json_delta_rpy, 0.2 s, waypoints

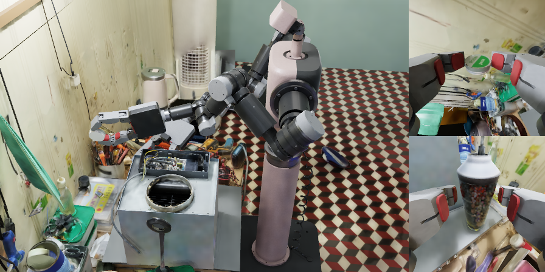R 567 160 197, 50 76 -42, 85 -53 4, 106. L 724 249 417, 95 26 -19, -11 -29 -95, 36. Camera 123 1552 1344, 12 -82 -56, -99 -14 0

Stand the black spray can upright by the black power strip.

{"right": {"position": {"x": 0.1, "y": -0.2, "z": -0.4}, "rotation": {"roll": 0.0, "pitch": 0.0, "yaw": -0.1}, "grip": 0.58}, "left": {"position": {"x": 1.1, "y": -0.4, "z": 2.6}, "rotation": {"roll": 0.0, "pitch": -0.2, "yaw": 0.1}, "grip": 0.02}}
